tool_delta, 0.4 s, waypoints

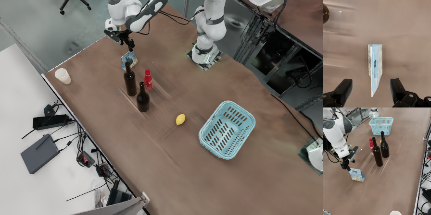R -235 1071 891, 1 100 0, -76 1 65, 65. Camera 1268, 0 92 39, 100 0 0

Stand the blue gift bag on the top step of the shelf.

R503502561500500500461
